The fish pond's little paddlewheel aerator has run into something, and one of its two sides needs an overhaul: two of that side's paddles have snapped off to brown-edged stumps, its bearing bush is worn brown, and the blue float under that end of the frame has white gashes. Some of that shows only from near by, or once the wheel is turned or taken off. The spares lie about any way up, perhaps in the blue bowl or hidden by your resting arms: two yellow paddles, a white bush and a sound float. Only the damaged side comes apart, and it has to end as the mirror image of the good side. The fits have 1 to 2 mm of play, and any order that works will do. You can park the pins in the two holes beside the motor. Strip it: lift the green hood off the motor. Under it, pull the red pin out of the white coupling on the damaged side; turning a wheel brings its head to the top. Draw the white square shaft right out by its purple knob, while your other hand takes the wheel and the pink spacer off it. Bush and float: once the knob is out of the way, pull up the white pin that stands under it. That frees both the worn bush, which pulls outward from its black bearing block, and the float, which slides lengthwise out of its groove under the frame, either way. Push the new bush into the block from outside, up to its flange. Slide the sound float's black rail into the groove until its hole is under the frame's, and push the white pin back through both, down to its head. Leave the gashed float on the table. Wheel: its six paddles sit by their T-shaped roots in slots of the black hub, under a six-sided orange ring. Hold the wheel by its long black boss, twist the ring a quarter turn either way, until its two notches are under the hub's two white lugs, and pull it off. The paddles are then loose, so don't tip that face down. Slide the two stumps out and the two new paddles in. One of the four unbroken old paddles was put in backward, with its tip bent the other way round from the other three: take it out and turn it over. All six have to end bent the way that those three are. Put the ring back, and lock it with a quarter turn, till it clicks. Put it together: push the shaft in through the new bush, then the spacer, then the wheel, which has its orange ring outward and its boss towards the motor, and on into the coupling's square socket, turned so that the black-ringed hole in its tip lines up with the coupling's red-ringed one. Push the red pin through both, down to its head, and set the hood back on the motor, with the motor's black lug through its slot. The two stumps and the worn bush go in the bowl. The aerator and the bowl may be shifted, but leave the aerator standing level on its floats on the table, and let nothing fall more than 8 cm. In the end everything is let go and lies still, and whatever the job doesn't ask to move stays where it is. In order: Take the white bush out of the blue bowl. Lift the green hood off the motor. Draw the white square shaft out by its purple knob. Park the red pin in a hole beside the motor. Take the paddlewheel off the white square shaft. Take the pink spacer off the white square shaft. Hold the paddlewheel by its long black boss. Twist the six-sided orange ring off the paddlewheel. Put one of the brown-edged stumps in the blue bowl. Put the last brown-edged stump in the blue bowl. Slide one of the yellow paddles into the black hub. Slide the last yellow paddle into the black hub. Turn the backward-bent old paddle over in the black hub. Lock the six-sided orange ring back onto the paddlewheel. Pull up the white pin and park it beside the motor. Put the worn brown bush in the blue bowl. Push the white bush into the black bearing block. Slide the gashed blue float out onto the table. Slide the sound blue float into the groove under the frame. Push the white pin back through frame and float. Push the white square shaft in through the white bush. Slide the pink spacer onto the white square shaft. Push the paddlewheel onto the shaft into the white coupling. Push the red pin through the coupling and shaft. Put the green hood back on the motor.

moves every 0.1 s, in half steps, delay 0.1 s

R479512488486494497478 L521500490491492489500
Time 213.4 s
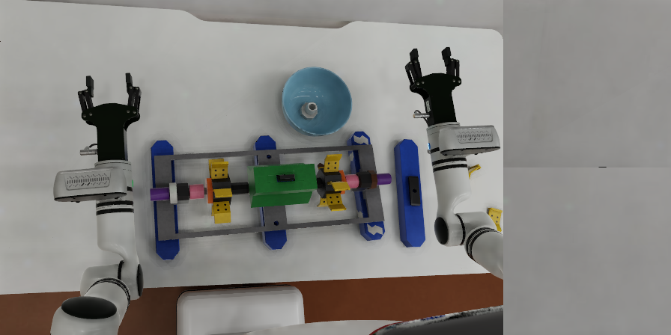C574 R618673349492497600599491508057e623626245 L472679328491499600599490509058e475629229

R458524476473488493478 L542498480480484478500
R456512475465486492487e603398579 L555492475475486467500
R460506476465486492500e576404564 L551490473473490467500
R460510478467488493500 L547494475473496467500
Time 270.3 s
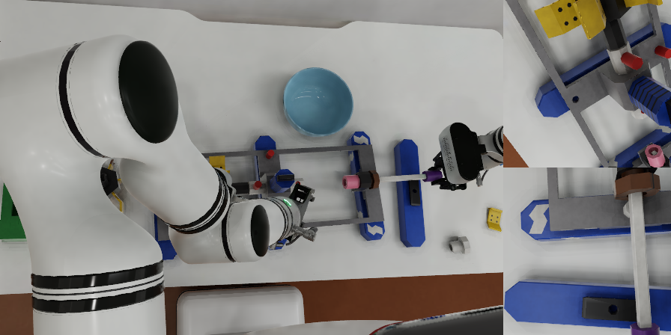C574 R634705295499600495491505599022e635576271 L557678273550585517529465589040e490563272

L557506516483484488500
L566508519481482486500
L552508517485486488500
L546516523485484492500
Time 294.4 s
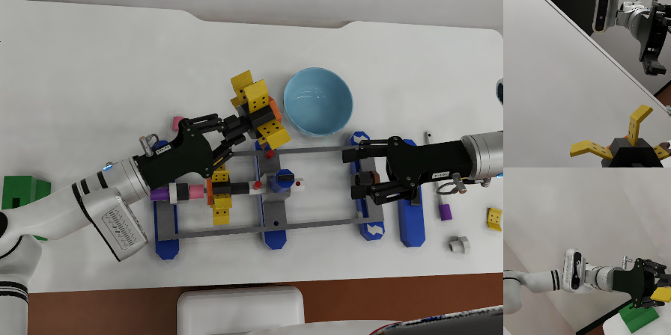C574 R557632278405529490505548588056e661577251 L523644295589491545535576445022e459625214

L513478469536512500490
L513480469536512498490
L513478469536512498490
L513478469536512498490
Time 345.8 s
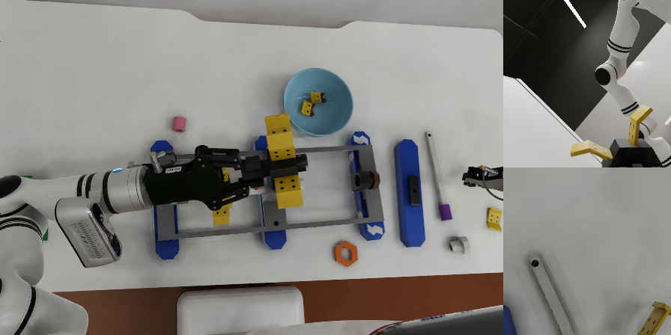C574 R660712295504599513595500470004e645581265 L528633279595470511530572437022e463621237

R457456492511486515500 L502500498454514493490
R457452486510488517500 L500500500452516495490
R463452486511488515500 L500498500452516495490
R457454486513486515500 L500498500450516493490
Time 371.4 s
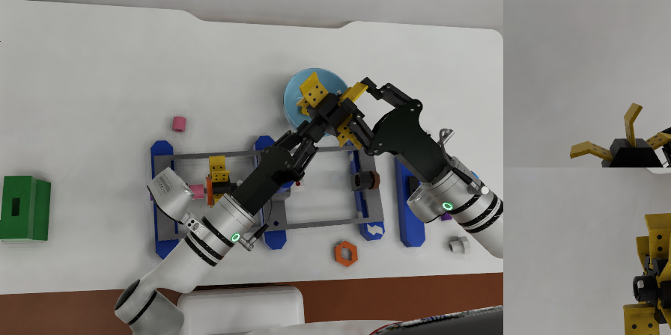C574 R556622302426492567433522429030e660612219 L548639296566478571524415452022e468629198

R491504491
R493504491
R491504489
R489504489
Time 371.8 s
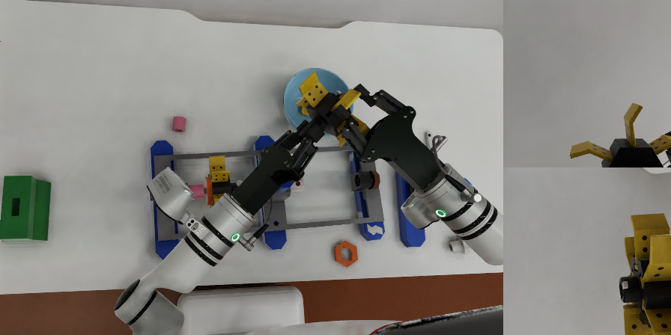C574 R554622300426492567433522429030e659614217 L548639296566478572523415452022e468629198

R489504489
R491504489
R495502493
hold
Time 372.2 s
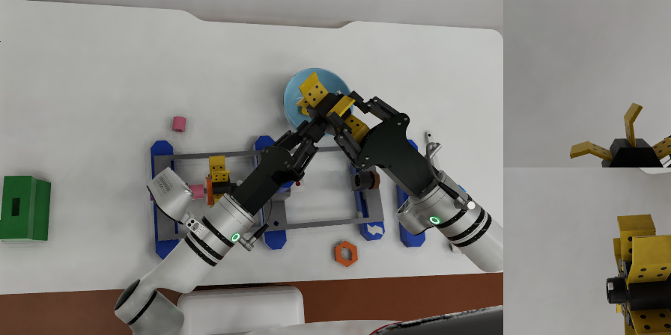C574 R552623298426492567433522429030e658616215 L548639296566478571524415452022e468629198

hold
hold
R498500498500498500514
R498500500500498500510
R500500500502500500506
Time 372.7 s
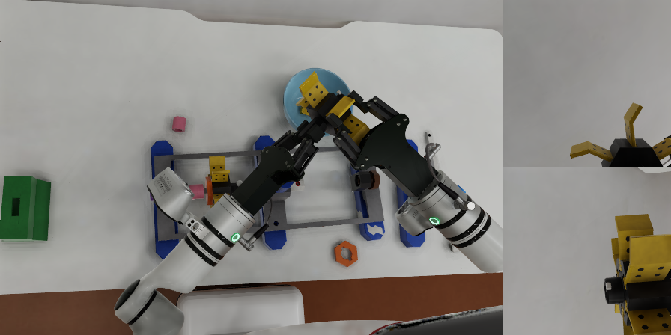C574 R552623298426492567434521428036e658616215 L548639296566478571524415452022e468629198

hold
hold
hold
hold
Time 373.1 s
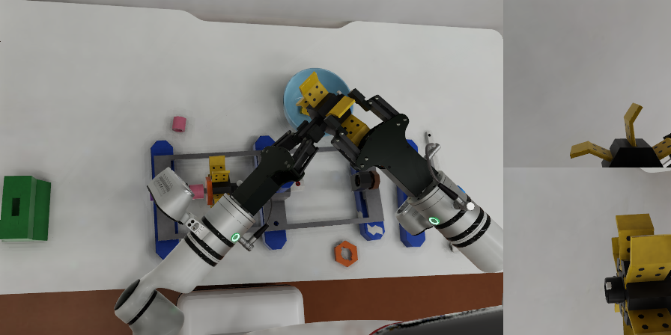C574 R552623298426492567433522429039e658615215 L548639296566478571524415452022e468629198

hold
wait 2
R522502480
R542504460
R553510457
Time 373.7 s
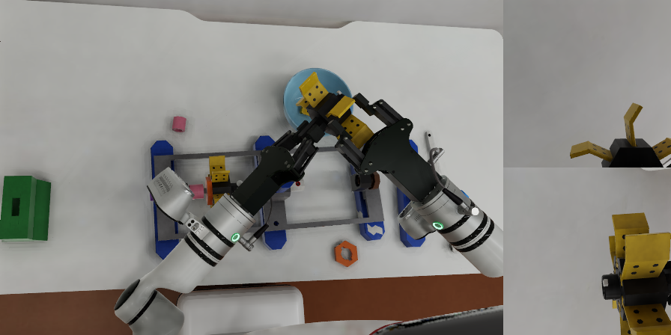C574 R554623295426491566433521428039e660613214 L548639296566478571524415452022e468629198

R546508464
R537506472
R522504484
R517510492499500494507 L500500500489504489490
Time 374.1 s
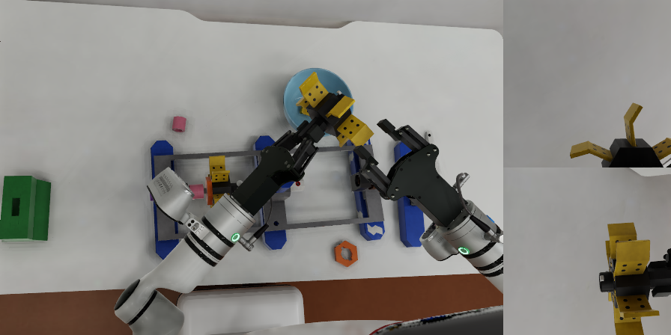C574 R562624289426491567433521429039e665605211 L548639296566478571524415452022e468629199

R519514492497500494507 L500500500480506478490
R519514490495500493500 L500500500480506478490
R515512491497500494500 L500500500484506482490
R513512493497500494500 L498502502485504486490
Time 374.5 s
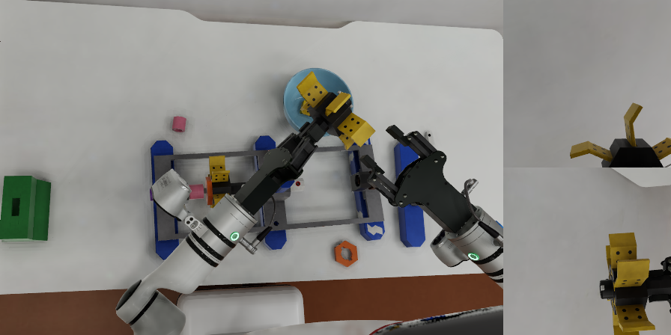C574 R565626287425495567434523428045e667601210 L548638296566478571510408462022e467629199

R511512493 L498502502487504489490
R511510493496502496500 L500500500487504487490
R513510493 L500500500487504487490
R510508497 L500500500491502491490
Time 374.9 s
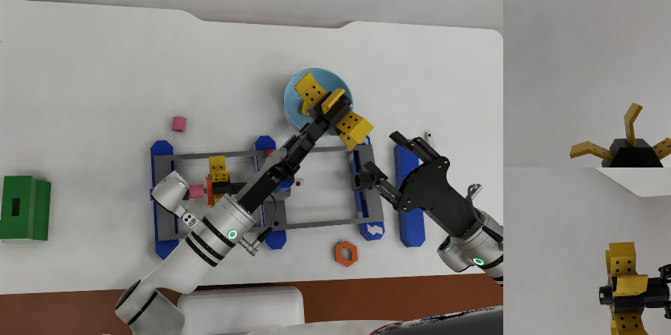C574 R567628286426499567435523428046e668599209 L548639296566478571500404471022e465628201

R506504499 L498500502467510465490
L498502500442520438490
L498502500437522431490
L498500502437522431490
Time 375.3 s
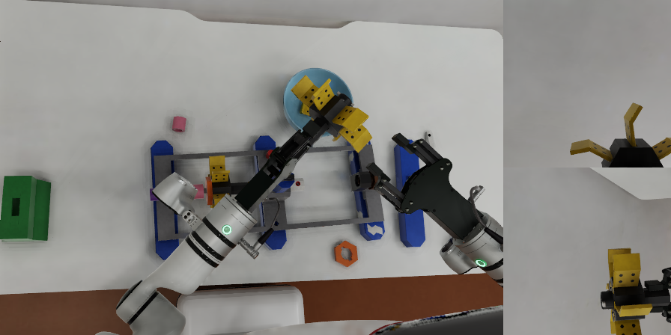C574 R568629285426499567435523428046e669598208 L548639296566478571466406502022e463628203

L500500502435522431490
L500500502435522431490
L500498500437522431490
L498498500437522431490
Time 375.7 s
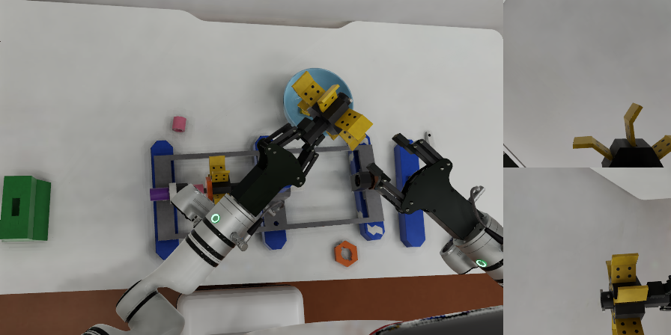C574 R568629285426499567435523428046e669598208 L548639296566478572430449549022e459626209

L498500500437520431490
L500498500437520431490e494494519
L500498500437522429490
L498498502437522429490
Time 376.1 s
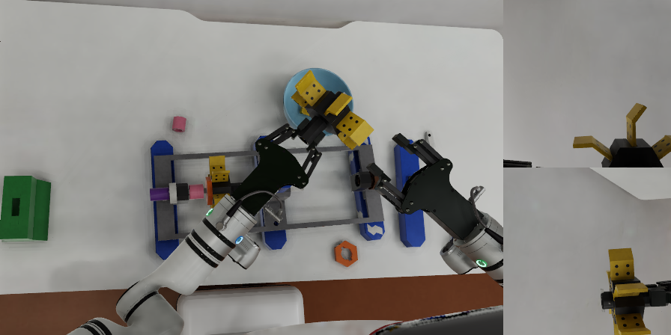C574 R568629285426499567435523428046e669598208 L548639295566478572431519570022e457624214

L498500502466512462490
L500500502493502493490
hold
hold
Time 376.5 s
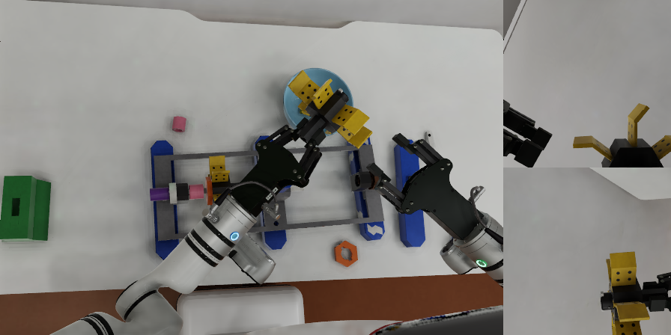C574 R568629285426499567435523428046e669599209 L548638296566478572444548567022e456623218

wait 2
R490520515500498498500
R483536528
R479534530
R482520522
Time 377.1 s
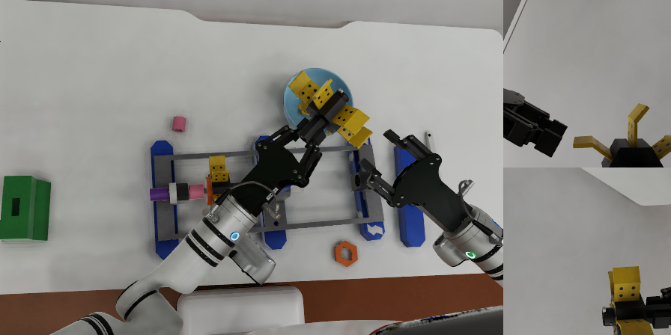C574 R566634289425501567435524428046e667602212 L548639296566478572444549567022e456623218

R480510518
R480504518
R480502516
R484502514
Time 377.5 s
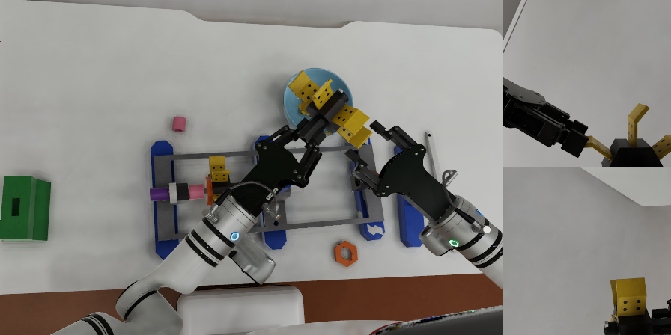C574 R563636292425500567435524428046e665606214 L548639296566478572444549567022e456623217

R487502513
R489500509
R487500509
R487500511
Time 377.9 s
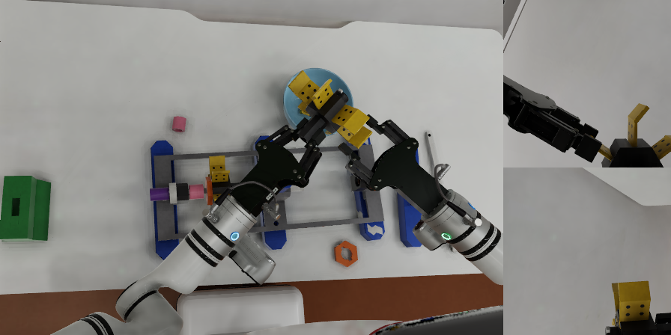C574 R561636295425500567435524428046e663609215 L548639296566478572444549567022e456623217

R489500509
R493500505
R496500504
R498500502500500498494
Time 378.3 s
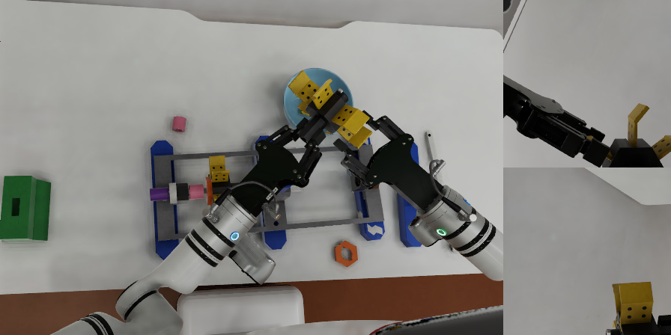C574 R560636296425500567435524428046e662610216 L548639296566478572443549567022e456623217

R498500502500500498494
R498500500500500500488
R500502500500500500488
R498500500500500500488
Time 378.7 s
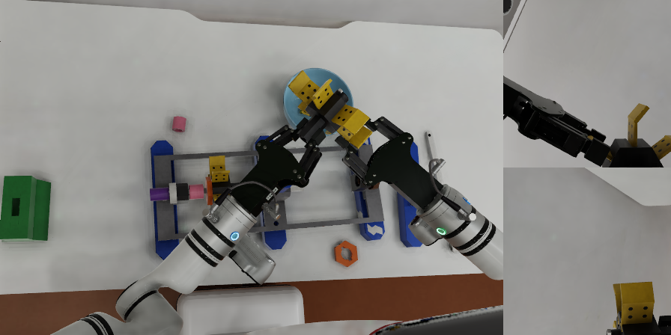C574 R560636296425501567435524428035e662610216 L548639296566478572443549567022e456623217

R498498500500500500488
R498498500500500500488
R500500500500500500494
R500500500500500500494
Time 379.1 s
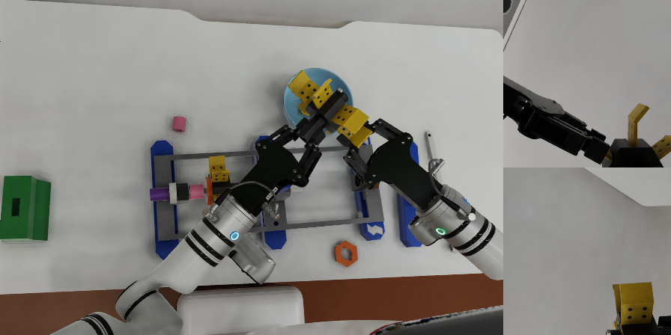C574 R560636296425501567435524428030e662610216 L548639296566478572443549567022e456623217

R500500500500500500494
R500500500500500500504
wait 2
R509496511
R520492522
R527490531
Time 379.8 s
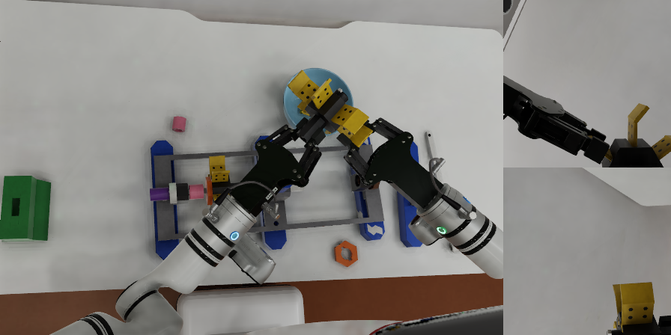C574 R560636296425501566436523427030e663609217 L548639296566478572443549567022e456623217

R535488536
R525490527
R513496515
R514494516
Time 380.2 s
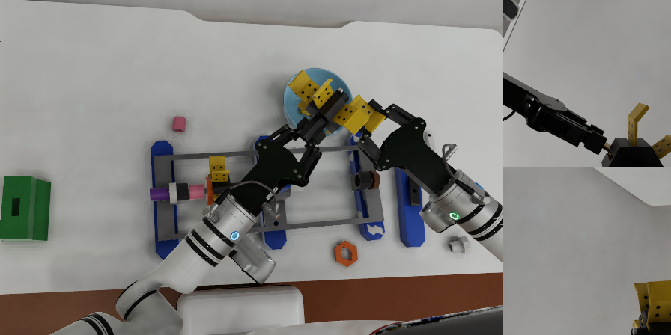C574 R564634301425501567435524427030e665605221 L548639296566478572443549567022e456623217

R514496516
R513496513
R509498509
R505498507535500469500
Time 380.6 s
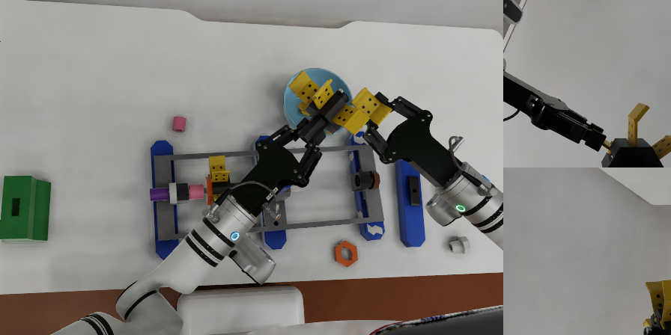C574 R566633303425501567435524427030e665604222 L548639296566478572444549567022e456623217

R504500504568500441500
R502504500575500431500
R502506498573500431500
R500502498575500431500
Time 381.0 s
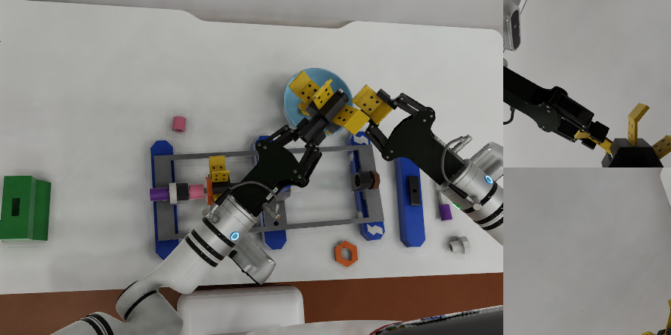C574 R567633304425500566458577452030e664606218 L548639296566478572443549567022e456623217

R500504498575500431500e482528462
R500504498575500431500
R500504500577500432500
R500502500575500431500
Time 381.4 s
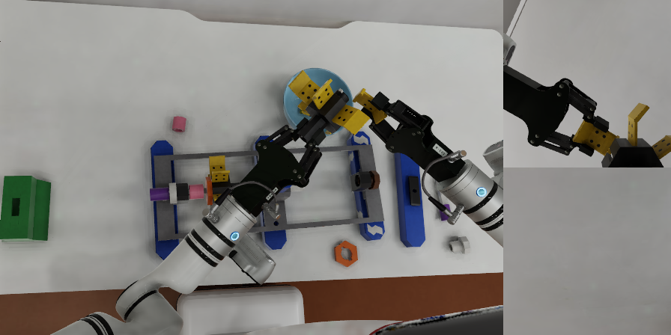C574 R567633304425501566507600506030e661611211 L548639296566478572443549567022e456623217

R502504500575500431500
R502502500575500431500
R502502500577500432500
R500502500577500432500
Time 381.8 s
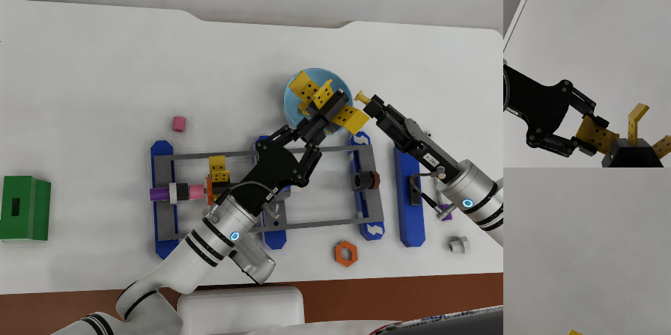C574 R567633304425501566552564557030e658615207 L548639296566478572443549567022e456623217

R500504500575500431500
R500502500575500431500
R502500500577500432500
R497500494551498469500e454536475
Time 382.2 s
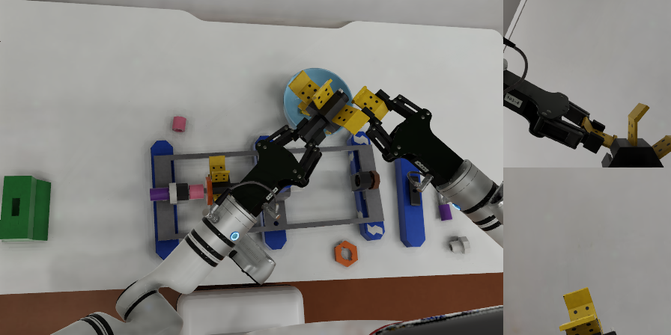C574 R567633304426501567565481573030e652620203 L548639296566478572443549567022e456623217

R493504489521496506500e442544482
R489504489512496517500
R492498495507498511500
R498496500
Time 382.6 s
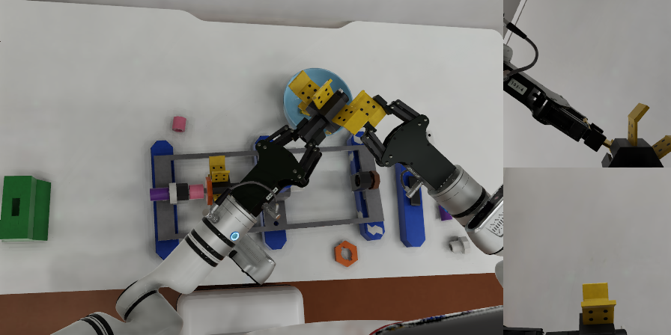C574 R566634302424490564565475572030e645625201 L548639296566478572443549567022e456623217

R502496502
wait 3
R498502496
R497502492500500502500
R495506491
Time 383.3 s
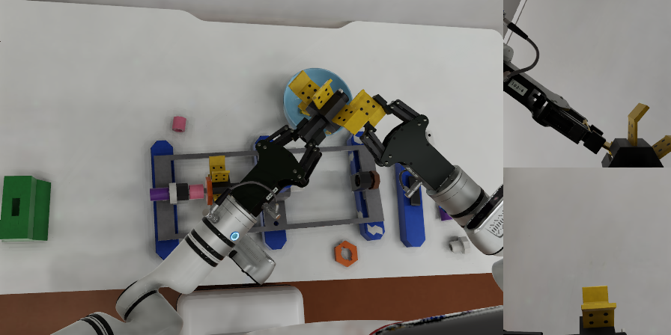C574 R565633302424489564565476572030e644626200 L548639296566478572443549567022e456623217

R495508493
R497502494
R497496494
R496500496
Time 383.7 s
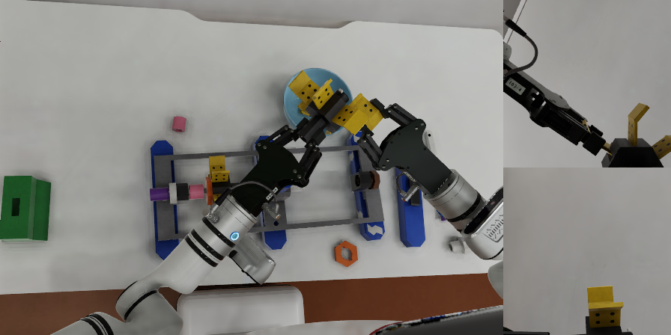C574 R565633301425488565565477572030e643626199 L548639296566478572443549567022e456623217

R498508496
R491510489
R486508482
R486506482
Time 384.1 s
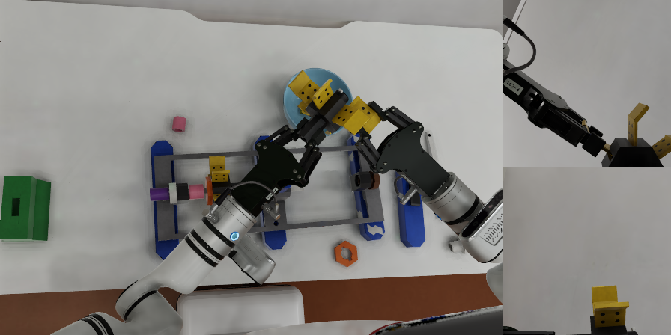C574 R563634300424489564565476572030e642626198 L548639296566478572443549567022e456623217

R491504491
R493504493
R491504491
R489506487
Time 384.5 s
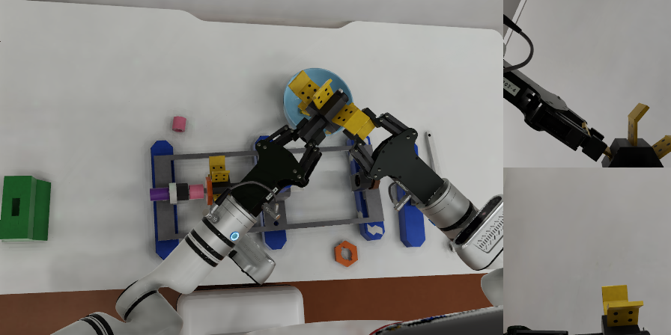C574 R562635298424489564565477572030e641627197 L548639296566478572443548567022e456623217

R489506487
R493504491
R496502496
hold
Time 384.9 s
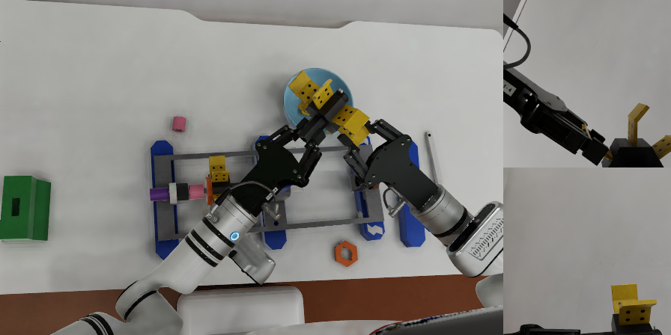C574 R560635296424489565565477572030e639627195 L548639296566478572443548567022e456623217

hold
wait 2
R498500498500500500514
R498500498500500500510
R500500500500500500506
